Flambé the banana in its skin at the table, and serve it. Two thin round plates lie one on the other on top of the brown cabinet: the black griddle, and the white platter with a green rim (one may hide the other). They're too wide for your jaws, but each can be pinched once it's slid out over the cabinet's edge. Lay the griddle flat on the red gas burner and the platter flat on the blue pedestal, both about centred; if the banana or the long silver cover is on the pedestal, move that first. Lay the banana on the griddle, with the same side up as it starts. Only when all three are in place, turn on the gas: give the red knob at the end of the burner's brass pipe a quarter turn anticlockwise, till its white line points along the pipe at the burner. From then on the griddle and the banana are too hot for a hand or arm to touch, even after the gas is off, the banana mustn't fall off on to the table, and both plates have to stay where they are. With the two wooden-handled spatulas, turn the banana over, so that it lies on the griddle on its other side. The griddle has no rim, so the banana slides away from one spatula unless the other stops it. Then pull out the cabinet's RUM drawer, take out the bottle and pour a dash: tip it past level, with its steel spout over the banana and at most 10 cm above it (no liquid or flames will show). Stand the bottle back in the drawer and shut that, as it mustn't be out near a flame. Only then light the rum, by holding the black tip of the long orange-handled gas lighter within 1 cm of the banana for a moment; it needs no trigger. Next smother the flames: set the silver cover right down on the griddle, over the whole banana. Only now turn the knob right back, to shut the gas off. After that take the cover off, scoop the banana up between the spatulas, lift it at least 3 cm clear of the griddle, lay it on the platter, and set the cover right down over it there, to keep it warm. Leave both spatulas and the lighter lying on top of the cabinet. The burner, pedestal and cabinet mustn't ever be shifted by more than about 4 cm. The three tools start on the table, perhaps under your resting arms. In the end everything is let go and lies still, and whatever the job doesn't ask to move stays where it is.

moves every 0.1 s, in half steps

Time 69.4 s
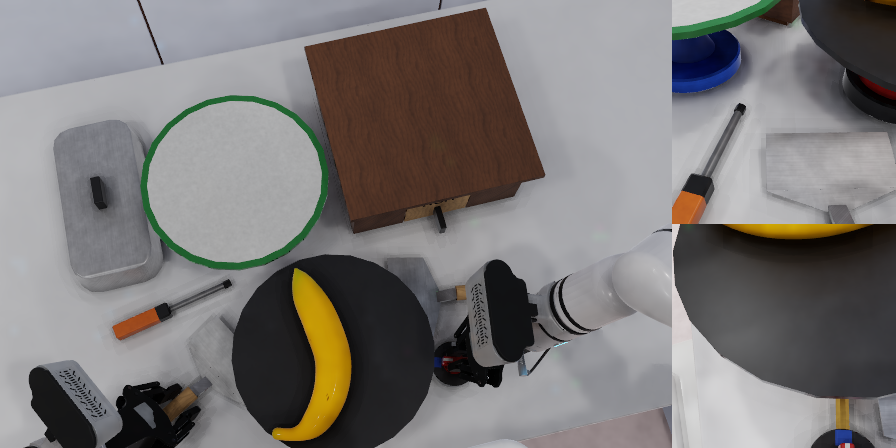C570 R536749296457590491494507600011e606669264 L457754286552575542569493428030e410659209

R500500500500500500519 L500500500500500500470
R500500500500500500519 L500500500500500500470
R498500498500500500512 L500500500500502500482
L500500500500500500483
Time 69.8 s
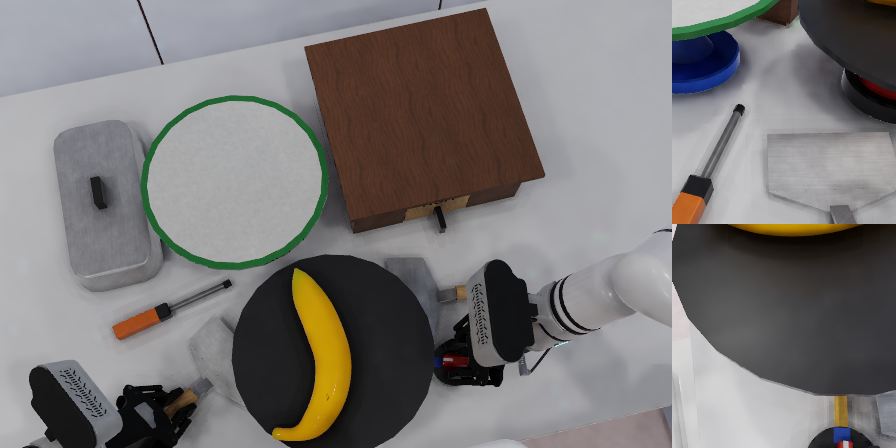C570 R537749297457590492494506600029e606669264 L458754286552575542568493427018e410659209

L500500500500500500482
L500500500502500500482
hold
R500494500 L500494498
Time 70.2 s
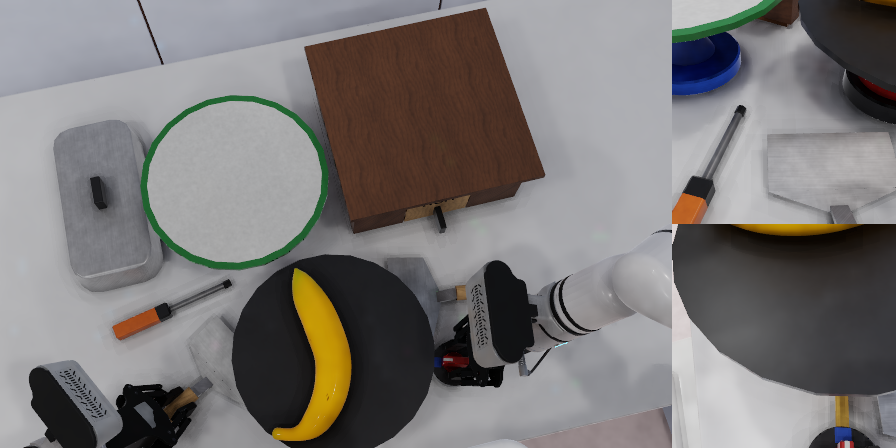C570 R537749296457590492494506600029e607669264 L458754286552574542568493427018e410659209

R504490501 L500486498
R513478504 L483472493
R519468509500500502500 L467462488500502502490
R524464524501498508500 L450456482497504504490
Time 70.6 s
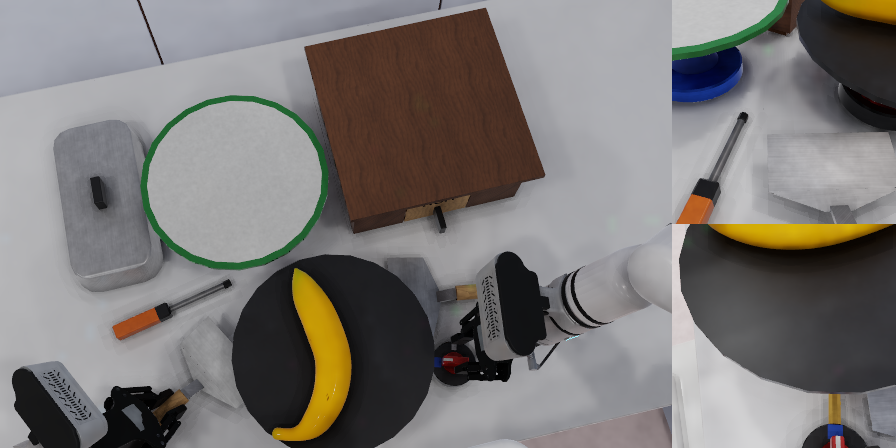C570 R538744298455589492493506600029e609667264 L454748284552575541567493427018e407654207

R529466535500498512500 L445454479497506506490
R525474531501502508500 L452464482499506506490
R522488538502500514500 L466454484499508506490
R526500553503498521500 L472438485497510508490
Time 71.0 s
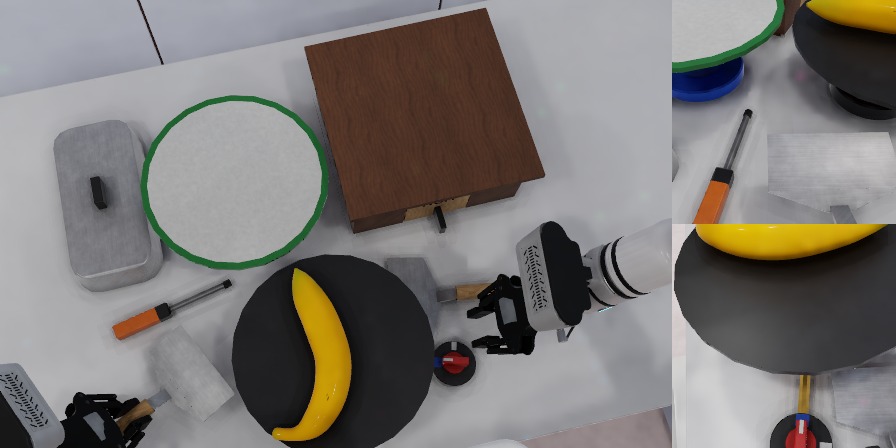C570 R544740306446584492491503600029e611664266 L447739280552577537564494423018e402645205

R527504555501504516500 L473442491497510508490
R515510545501502516500 L482440499498514512490
R513520543501500516500 L498430502496516512490
R510524536500500514500 L499432504498518512490
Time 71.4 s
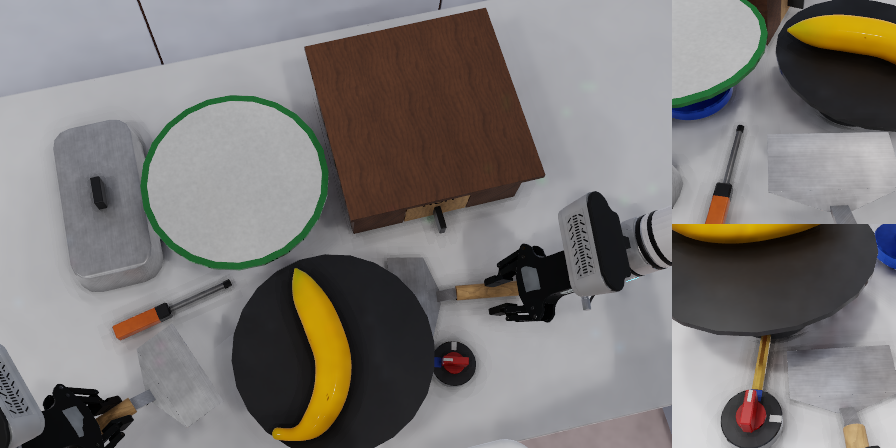C570 R549744315438578494491500600029e608664271 L445726279550581530558495418018e397634209

R502516527500500512500 L507444509497522516490
R499512520500500510500 L520448514495526519490
R496506512499500506500 L538462527494532521490
R493498505 L545480532494534523490
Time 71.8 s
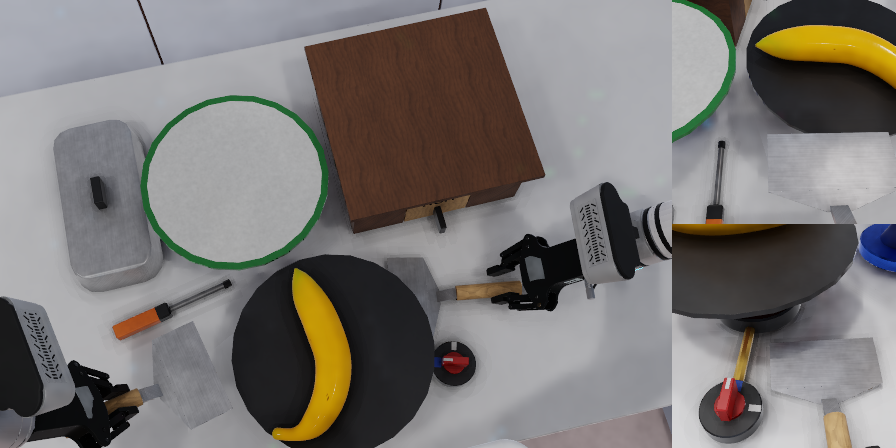C570 R550747319434575494491500600029e604663277 L450719282543589517544496410018e396625222

R492496501 L557486534494534521490
R496498499 L563486535495536519490
R496498499 L561490533495534519490
R498498500 L556490530495528515490
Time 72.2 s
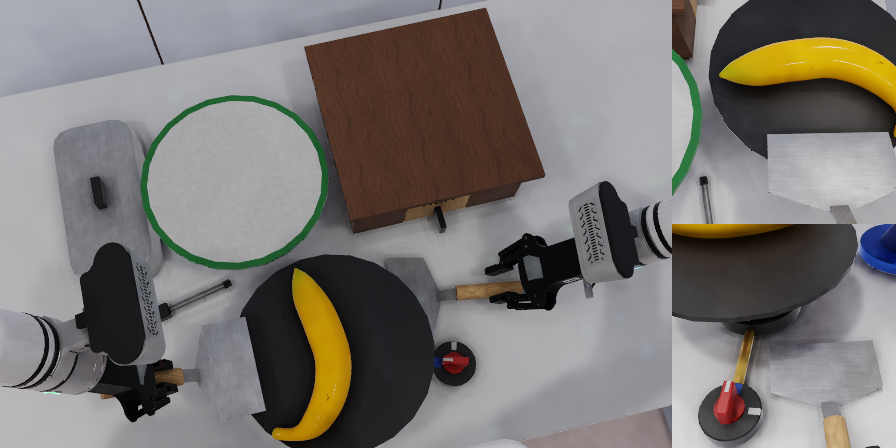C570 R549747319434575494491500600029e604663277 L460717287532595503525495403018e402624243

R498498502 L543492521498522512490
L532500515498518510490
L527506511497516508490
L525506510497512506490
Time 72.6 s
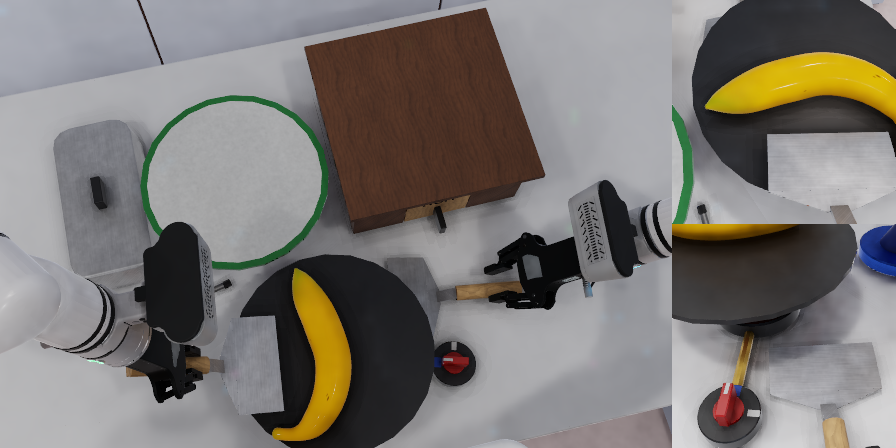C570 R549746319434575494491500600029e604663277 L466718290525597498514494401018e409624254

L517502507497508504490
L512506504
L508510503500504502490
L506512503
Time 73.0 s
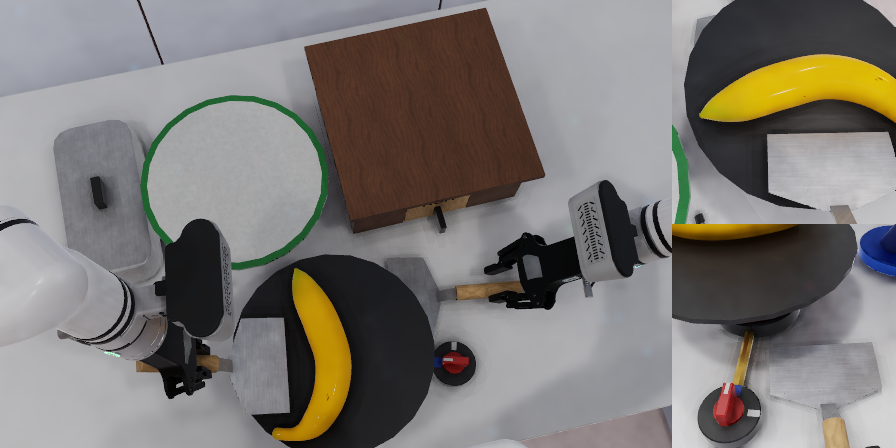C570 R549746319434575494491500600029e604663277 L468720290523597496511493401018e412626257

L508510503
L506506501
L504506501
L502508502
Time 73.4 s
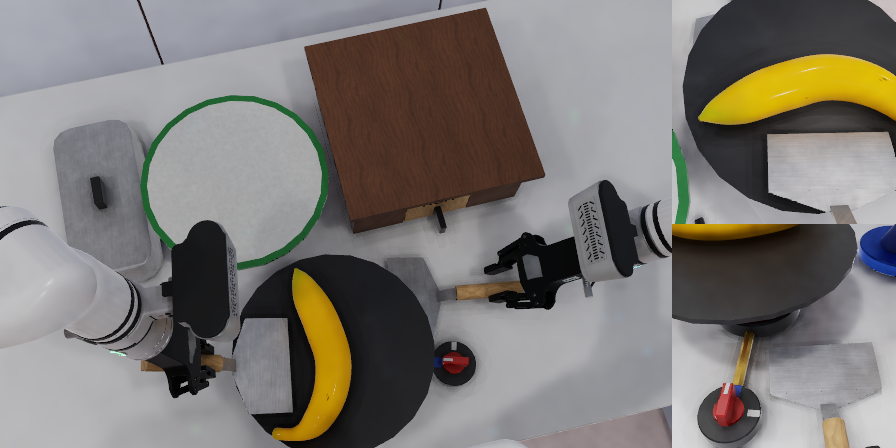C570 R549746319434575494491500600029e604663277 L468721291523597496511494401018e413626258

L500506500
hold
hold
hold
R494504499
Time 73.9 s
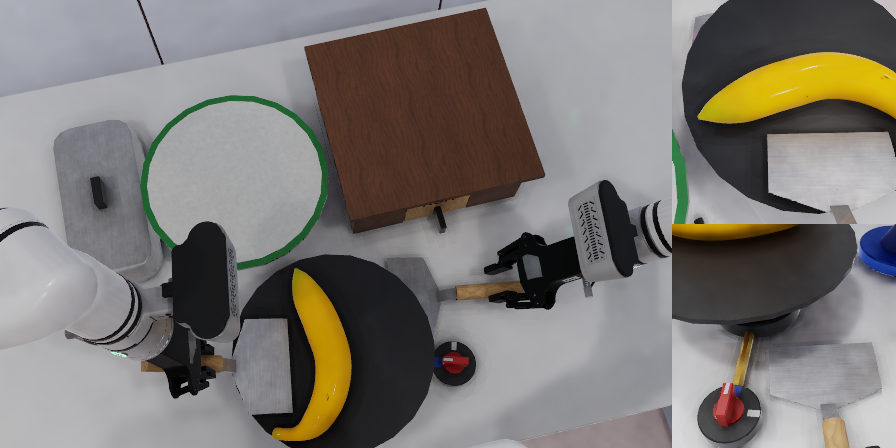C570 R549746319433574494491500600029e603663277 L468722291523597496511494401018e413627258

R490510498
R484520497
R482524497
R486518498
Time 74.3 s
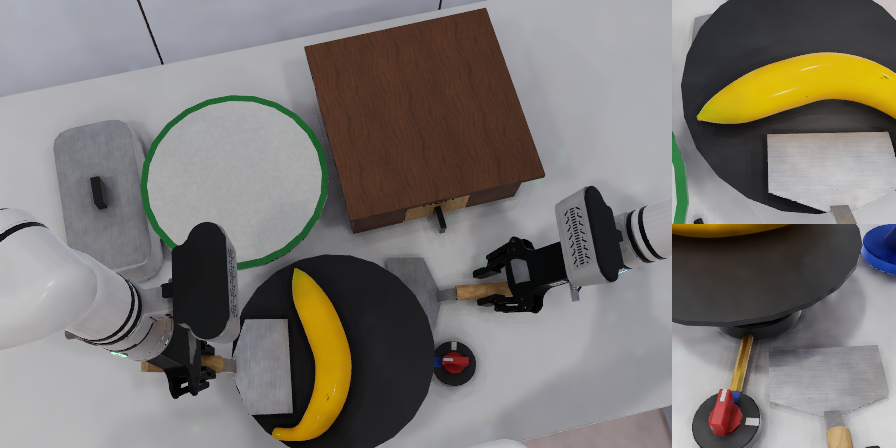C570 R546749319433574494491500600029e601664277 L468722291523597496511494401018e413627258

R490514498
R492516499
R492516497
R492514499
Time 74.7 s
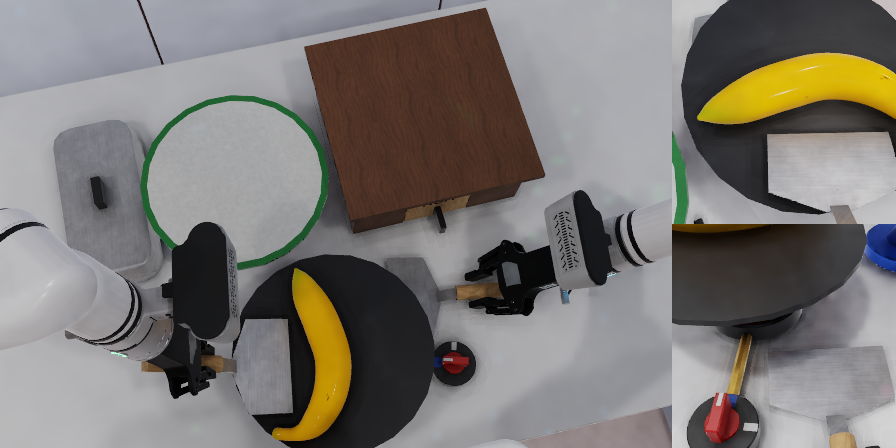C570 R544752318433574494491500600029e599665278 L468722291523597496511494401018e413627258

R494510499
R494510499
R494512499
R494512497
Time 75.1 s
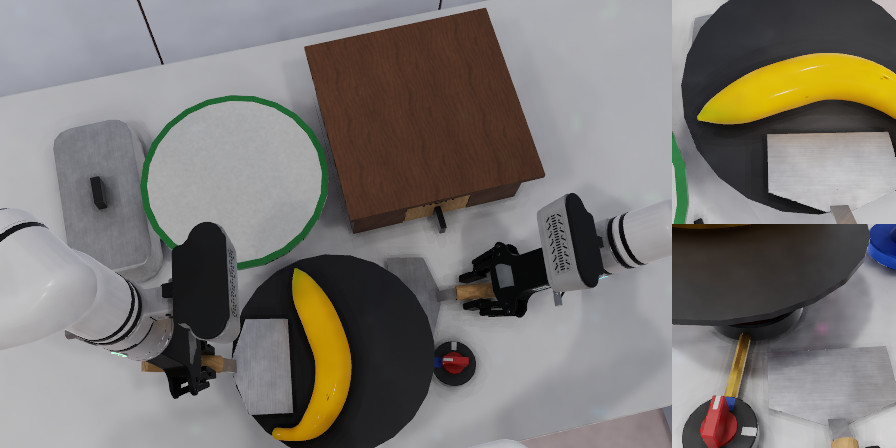C570 R542753318433574494491500600029e598666279 L468722291523597496511494401018e413627258

R498508498
R502504498
hold
hold
R504504501
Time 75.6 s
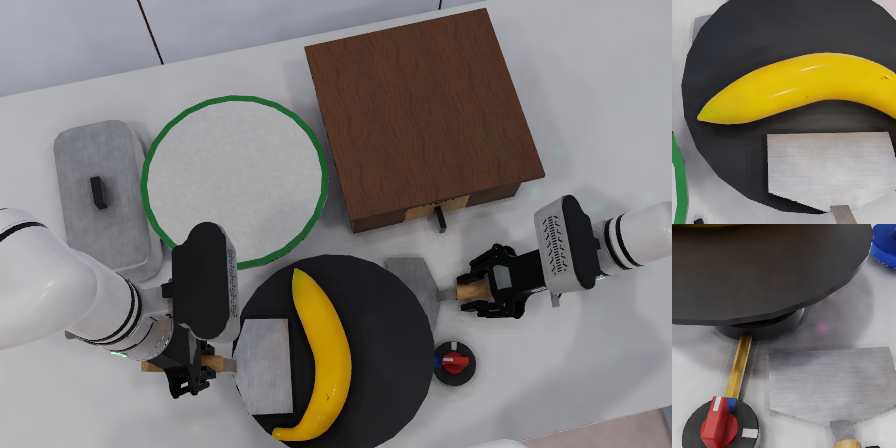C570 R542754318433574494491500600029e597666279 L468722291523597496511494401018e413627258

hold
hold
hold
hold
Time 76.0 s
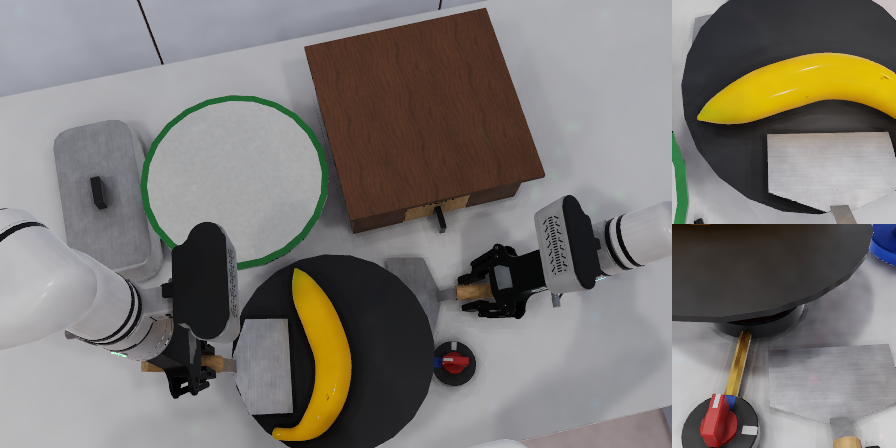C570 R542754318433574494491500600029e597666279 L468722291523597496511494401018e413627258

R500500500500500500471
R500500500500500500471
R500500500500500500482
R500500500500500500483
R500500500500500500483
R500492500
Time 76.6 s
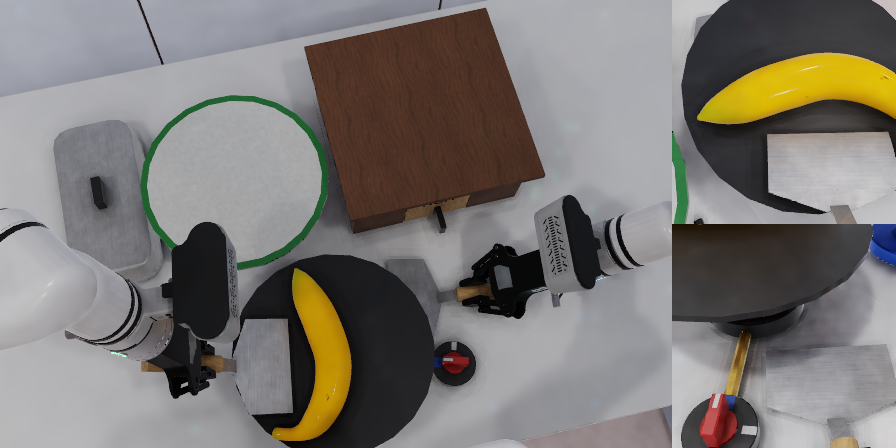C570 R542754318433574494491500600018e598666279 L468722291523597496511494401018e413627258

R500486500
R518470501
R536460500
R558448504501502496490
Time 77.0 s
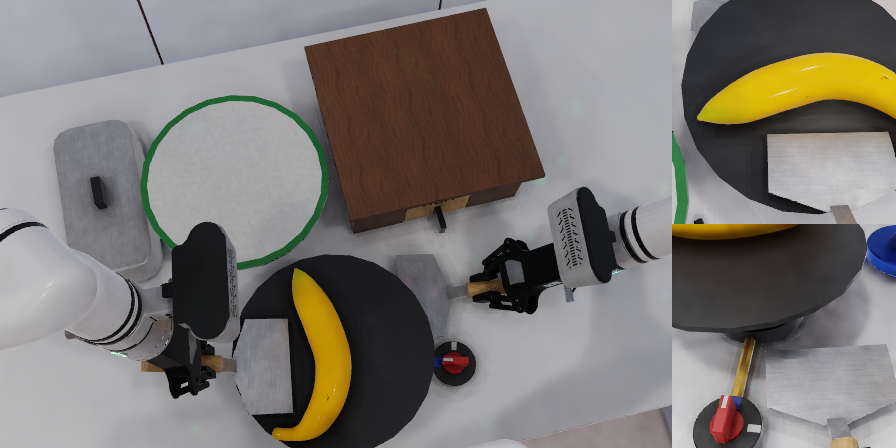C570 R546748318434575494491500600018e603664276 L468722291523597496511494401018e413627258

R566438507501502494490
R558420506501502492490
R544408503502502490490
R522398500502498488490
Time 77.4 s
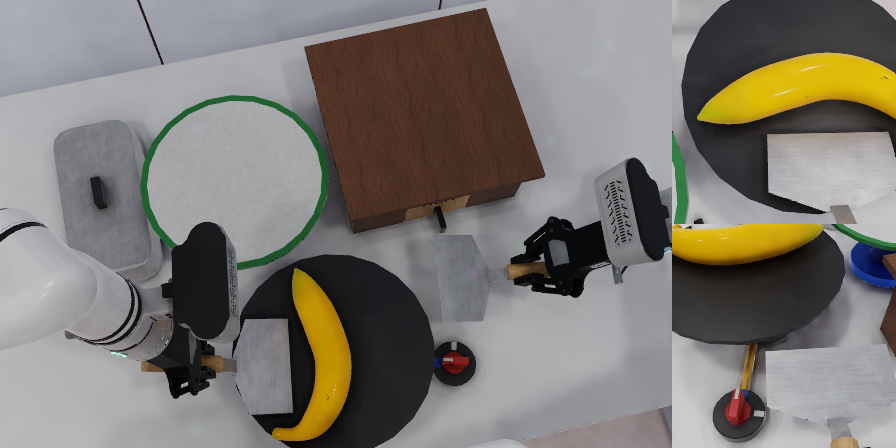C570 R555731319438579495492501600018e613658273 L468722291523597496511494401018e413627258

R511394496502498486490
R489408484503498484490e525474494
R477430468503500482490e515484496
R464464451503498482490
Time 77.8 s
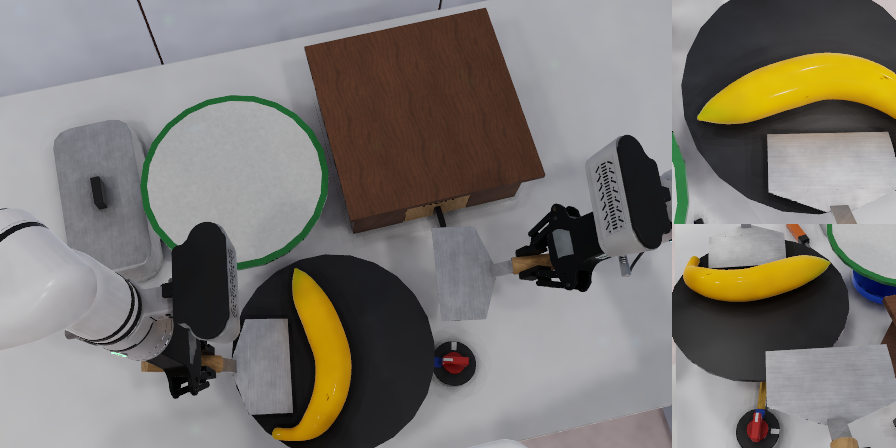C570 R551715315448585496493501600018e617653273 L468722291523597496511494401018e413627258

R458482450503498482490
R455492452501498482490
R451490453503498484490
R447492451503496484490
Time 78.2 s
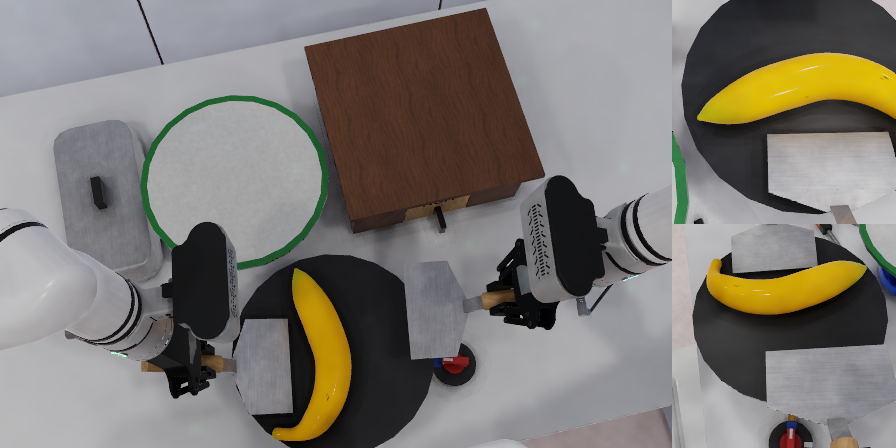C570 R542713304459591496494502600018e615652276 L468722291523597496511494401018e413627258

R451494453503496484490
R464494472504496490490
R471500479503496492490
R475504478501500492490
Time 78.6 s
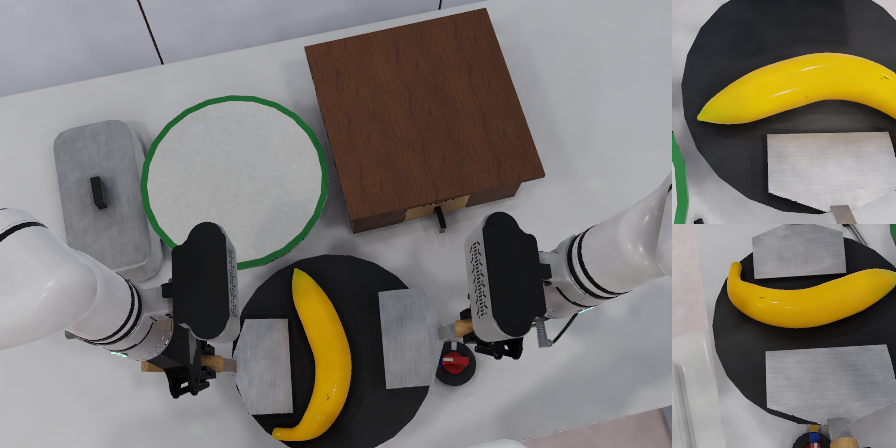C570 R535713298467594497494501600018e609653282 L468722291523597496511494401018e413627258

R472502475501498494490e462516518
R477502480501498494490e465516514
R482502485
R487506492
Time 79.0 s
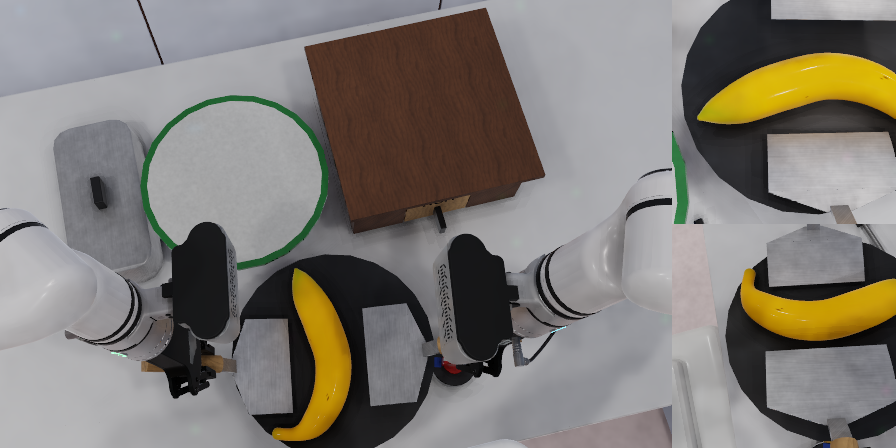C570 R531713294470595497493501600018e604656285 L468722291523597496511494401018e413627258

R493510495500500498490
R493510493
R493510495
R495508495
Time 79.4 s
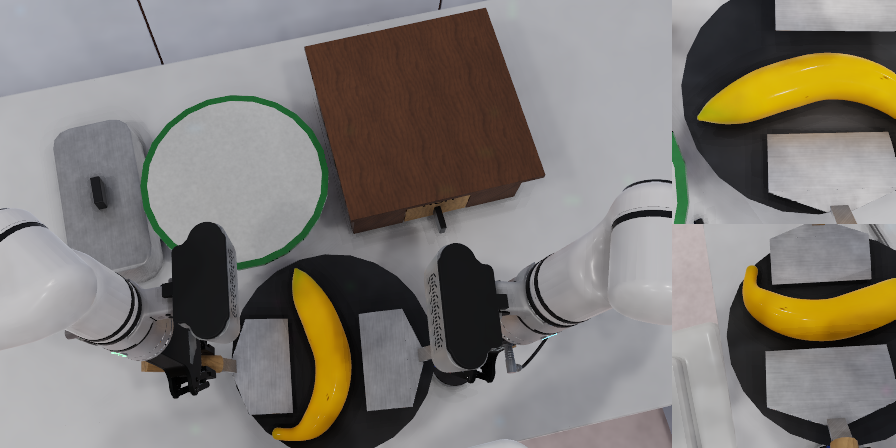C570 R530716293471596497493500600018e602657285 L468722291523597496511494401018e413627258

R496508497
R498510498
R500506498
hold
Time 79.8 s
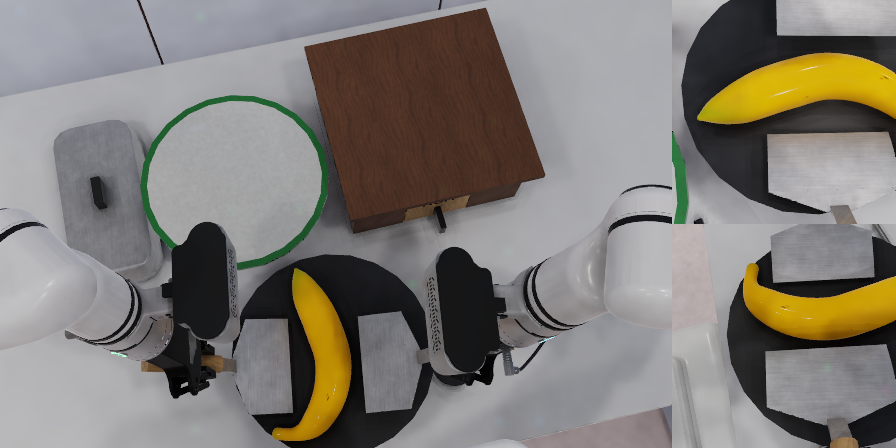C570 R530717293471596497493501600018e602658284 L468722291523597496511494401018e413627258

hold
hold
R496500499500498498490 L504502499
R494500501 L509502497
R491500503500496500490 L513504492500496500490
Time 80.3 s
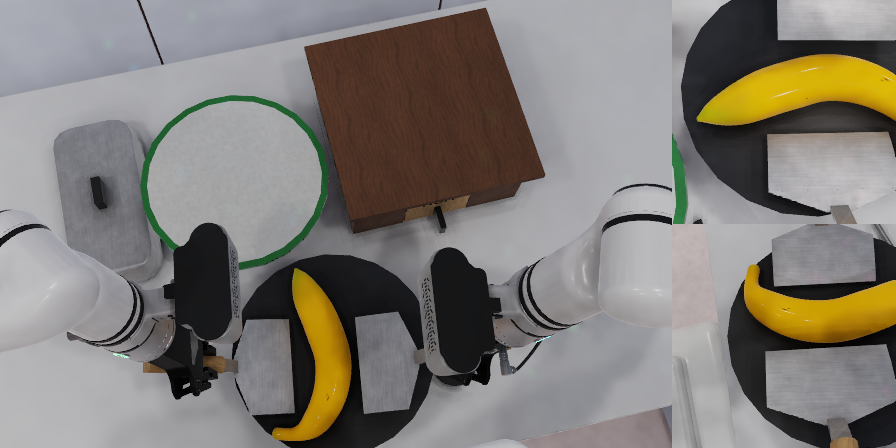C570 R529717293472596497491500600018e601657285 L469722290523597497512494401018e413627258

R489500502500494500490 L518506489500494500490
R488500500500494500490 L520506491
R486500498 L519506493500496500490
R490500498 L521502497
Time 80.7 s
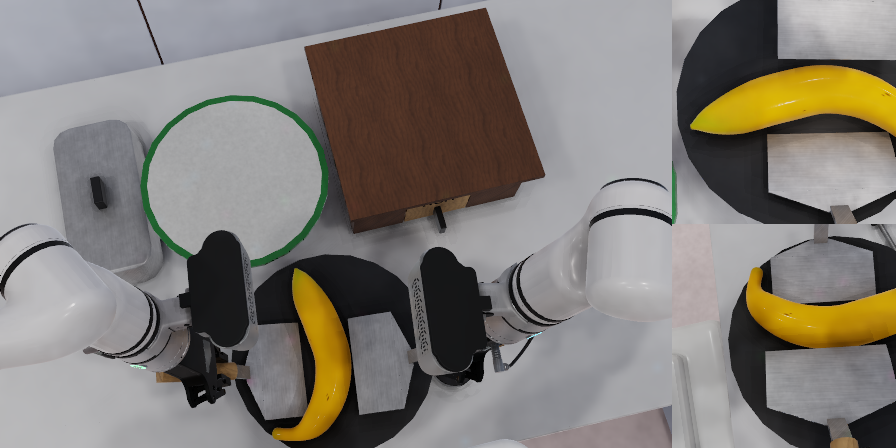C570 R528717293472596496489500599018e600657286 L473723289523597497516494401018e414628258

R492498499 L522500502
R492498499 L520500503
R492500499 L518500501
R496502499 L510496502496502499490
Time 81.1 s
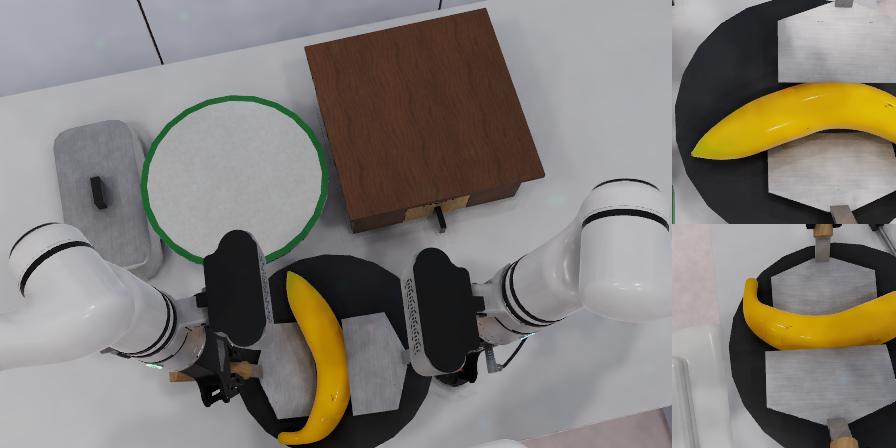C570 R526717293472596496489500599018e598657287 L476723289523597497516493401018e415628260

R500504500 L504494503
R502504500 L498490502494500499490
R500506500 L496490499494500499490
R498506500 L495490503492500499490
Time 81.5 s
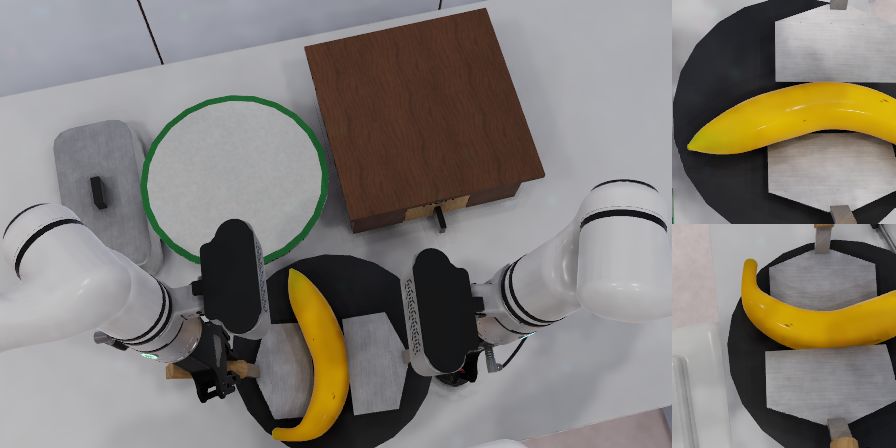C570 R526718294472596496488500599018e598658287 L474721289524597493515489402018e416628261

R496506497 L495490503492500499490
R496506497 L495488503492500499490
R496506499 L496488499490500498490
R494506499 L496490501490500498490
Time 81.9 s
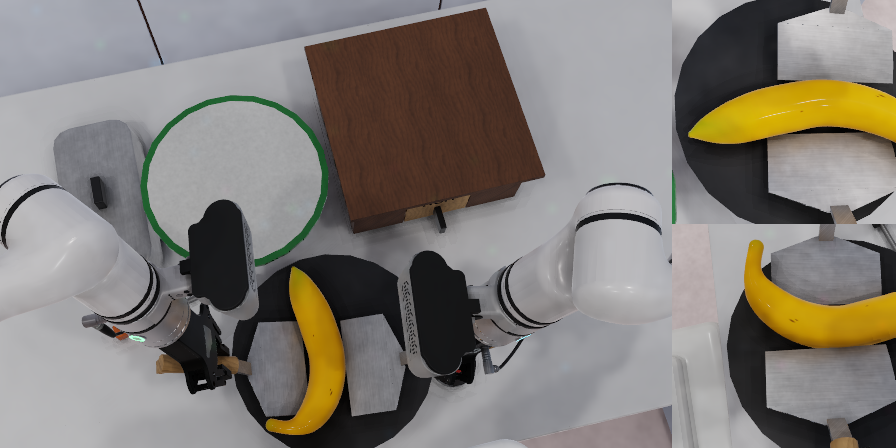C570 R526719293472596496488500599018e598658286 L472719290524596487515483403018e418627263

R492506499 L498490502490500498490
R490508498 L498490502490500498490
R488508498 L500490502490500498490
R486506498 L500492500490500498490
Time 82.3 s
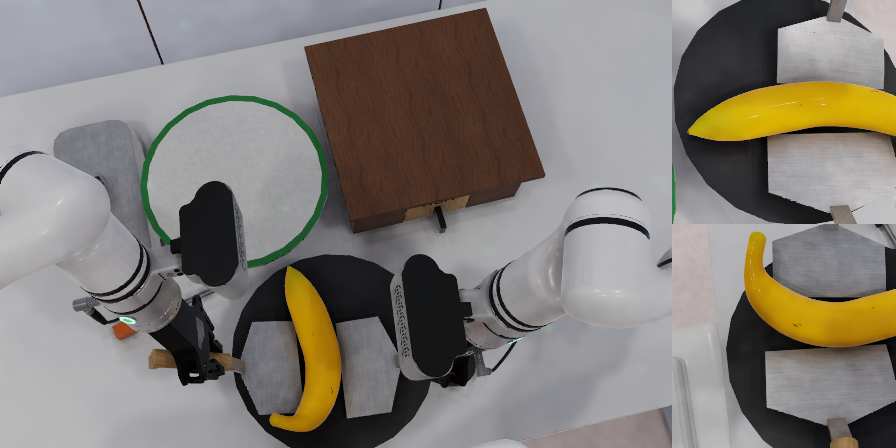C570 R524721293472596496489500599018e597659286 L471718291525595481515477404018e420627265

R486506500 L502492500490500498490
R484506499 L502492500490500498490
R484506497 L504490501492500497490
R482506497 L504492501
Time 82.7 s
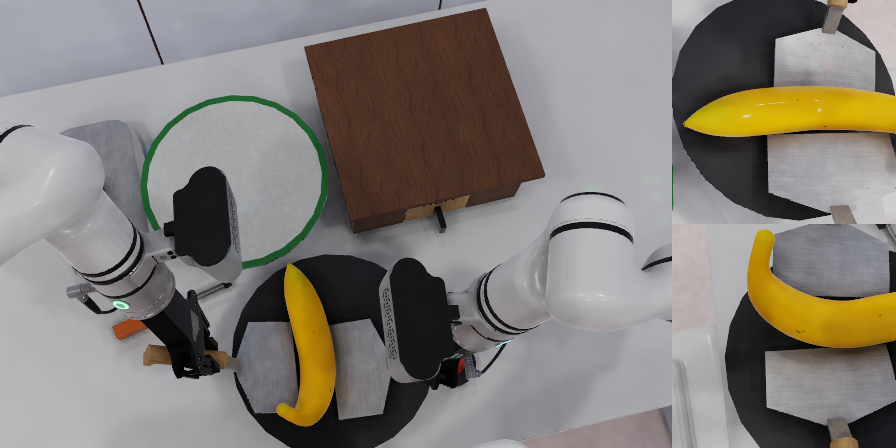C570 R522722293472596496489501599018e595660287 L470716291526593476515471405018e423627267

R482506499 L504492501496502499490
R482506499 L504492499
R482506499 L506494499496500499490
R480502497 L506494499
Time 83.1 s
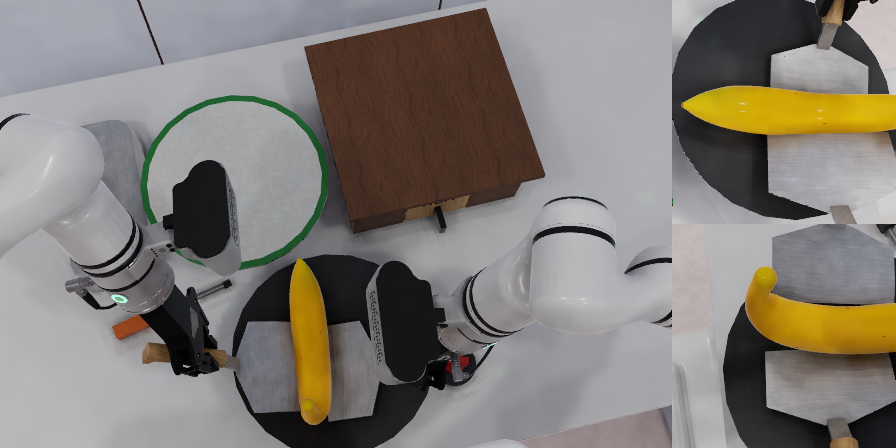C570 R519724293472596496489501599018e592661287 L470715291526593474515469406018e424627267

R480502497 L506494501496500499490
R482500497500498500490 L510492500498502498490
R484498499500498498490 L511494498502502498490
R488496500501498494490 L512492498506500501490
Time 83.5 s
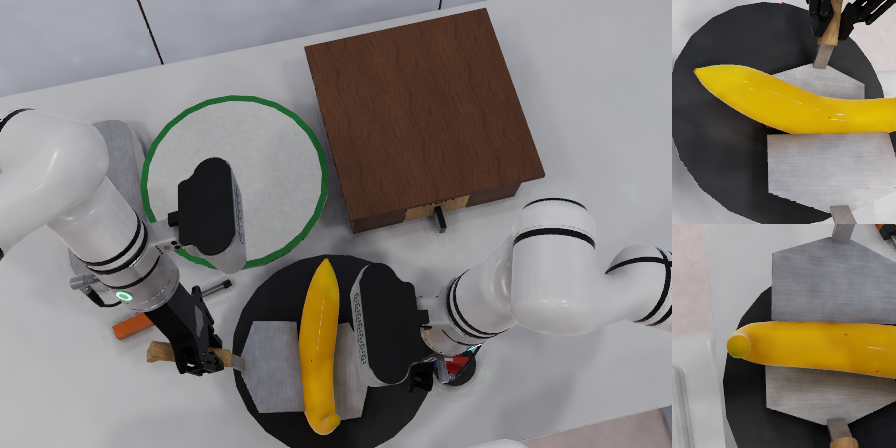C570 R516724292473596496488501599018e588661288 L472714291526593474514469406018e425626268

R488496498501498494490 L510494500508498501490
R490492498502500490490e463498512 L510494500512500500490
R492490499502500488490 L511494498514500502490
R492488499502498488490 L511494498516500503490
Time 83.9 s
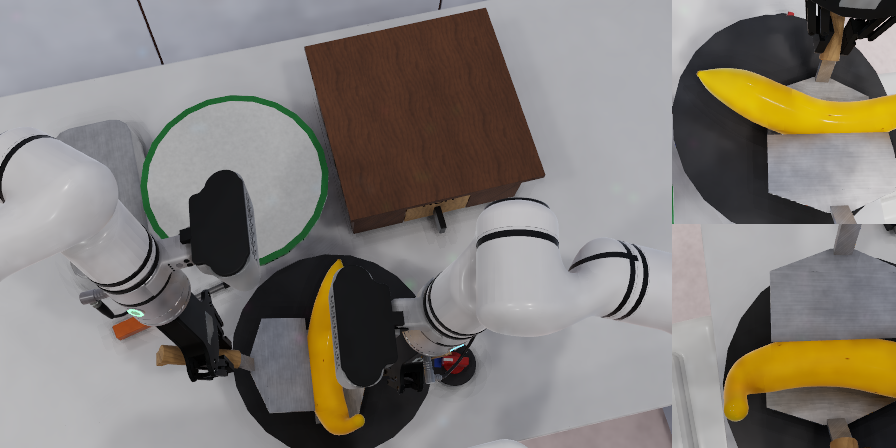C570 R515723292481598497489501599018e581660291 L475713290525595482515478404018e421624265

R494488499502498488490 L511496498518500501490
R498488500502498488490 L509498497514500500490
R502488502502498490490 L506498499512500502490
R506490503502498490490 L506500499512500502490
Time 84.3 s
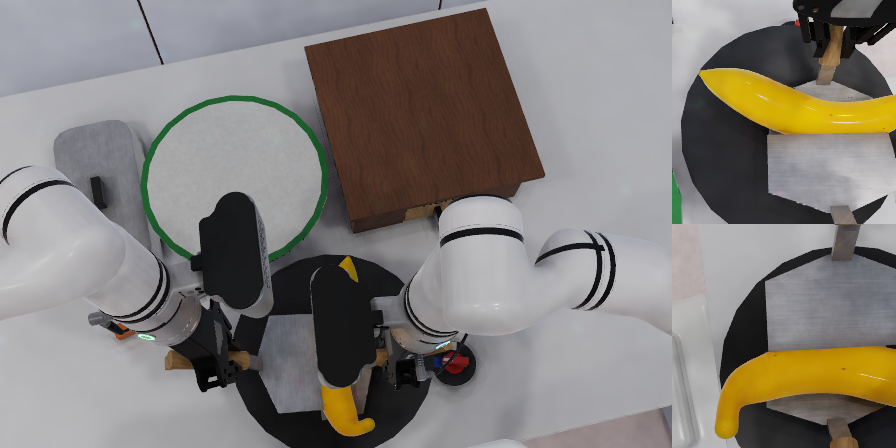C570 R516721293489599499488500599018e575657294 L477712290524597492515488402018e417623263

R508492503501500492490 L507500497512500502490
R513492506501500494490 L504502499508500501490
R519494509499500494490 L504500499506500501490
R528496517 L500502500
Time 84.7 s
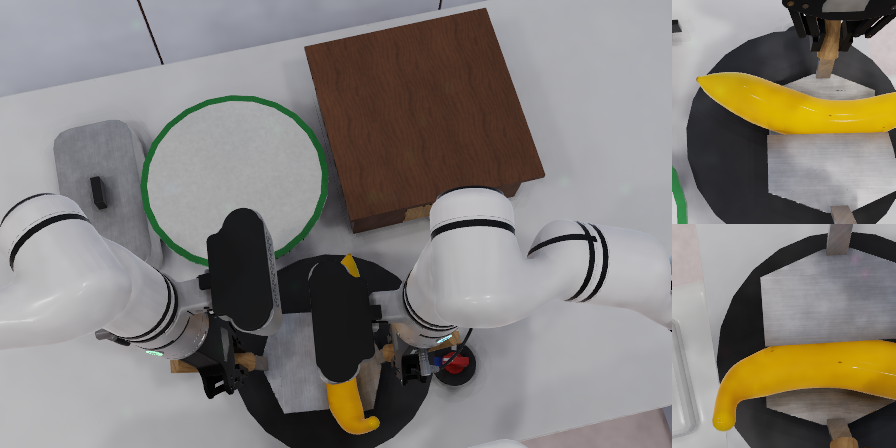C570 R519720294493600499488501599018e575656296 L478712289524597497515493401018e416622262

R533498520
R537500520 L496500499
R535498520 L496498499
R535494520 L486490498
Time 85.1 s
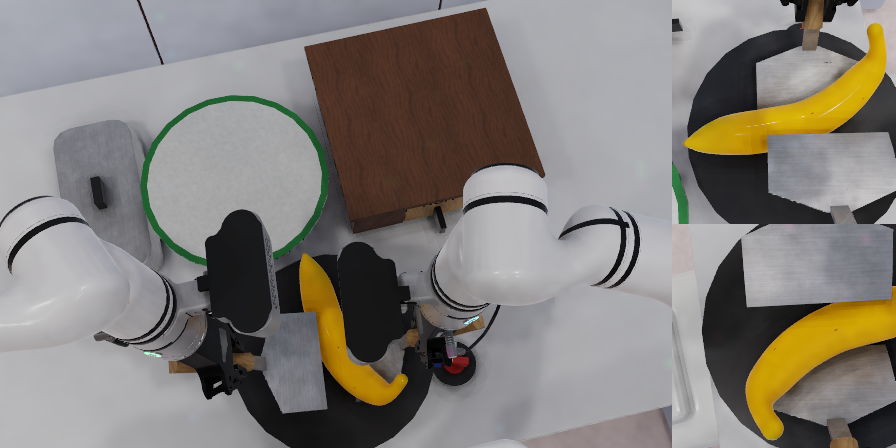C570 R525719298494600499488501599018e580654296 L477712289523597497515494401018e415621261

R537490518 L480482497
R527492511e530484505 L484488497
R523490508e523480506 L484490497
R519486509 L483490495
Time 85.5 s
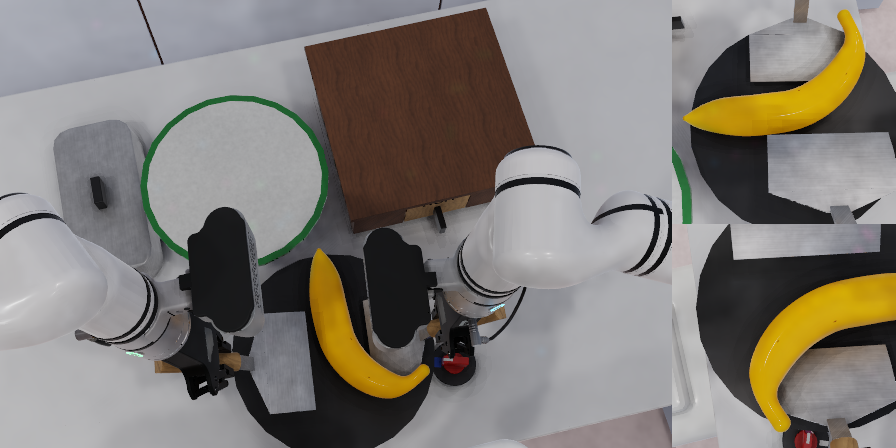C570 R530717300494600498488501599018e585652296 L474709289524597497515494401018e413620259

R518484511 L480490497
R517488507 L484490497
R515492505 L490492498
R514492502 L490494498
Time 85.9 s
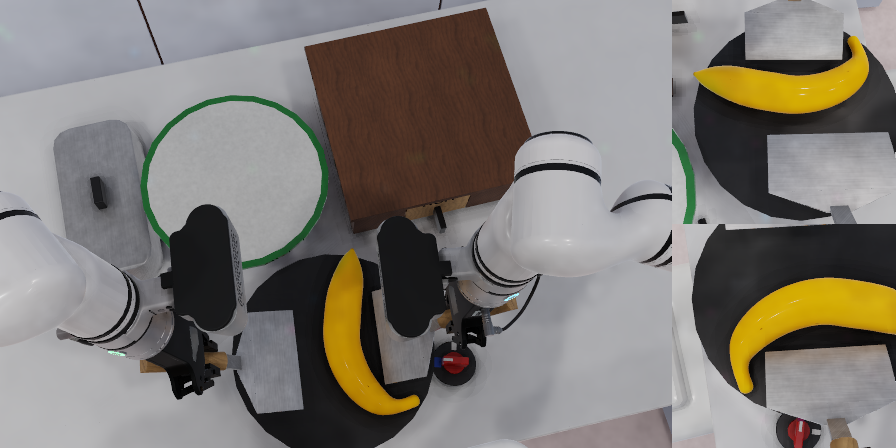C570 R533715302494600499488500599018e588650297 L471707289523597497515494401018e411618258

R514492502 L490496496
R512490504 L490494496
R512490504e515482505 L490494496
R510494504e513482506 L492496499
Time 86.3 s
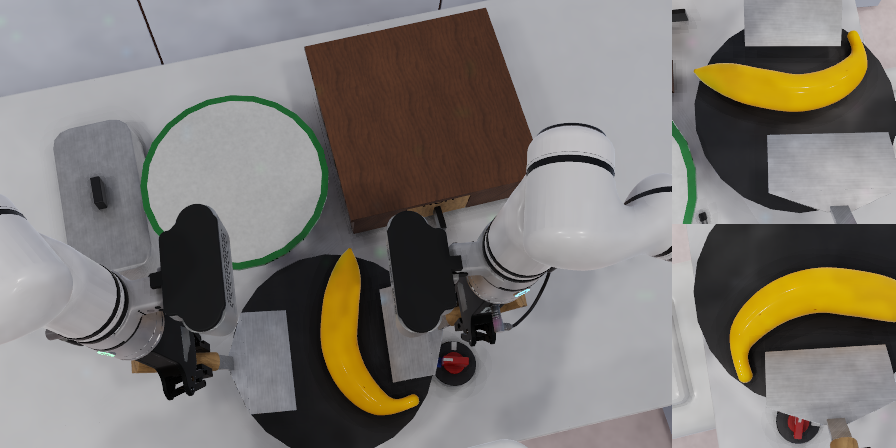C570 R535714302494600498488501599018e589648297 L469706289523597497515494401018e411617256

R506496503 L496498497
hold
hold
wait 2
R510494502502502502490 L492504499502498498490
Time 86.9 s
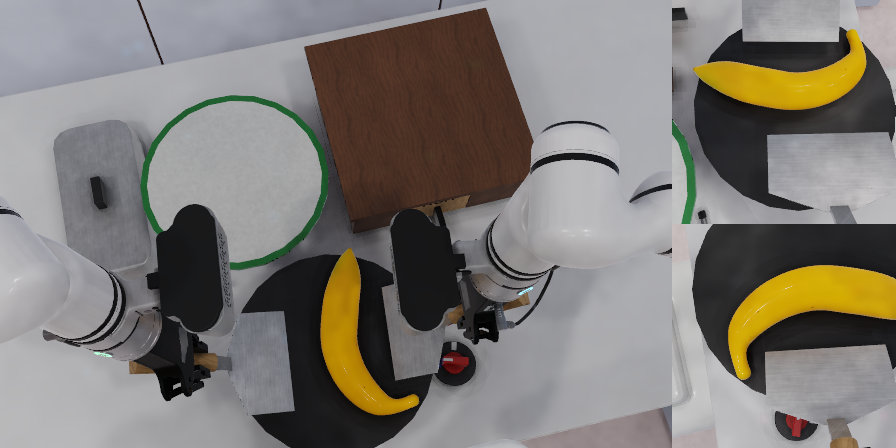C570 R535713302493600499488500599018e592647297 L469706288524597497516494401018e409617255

R519488505501504506490 L484510499505494497490
R545484510502512512490 L462522500511486496490
R565482513503518519490 L447530499515482492490
R552492507502514511490 L458522497509486495490
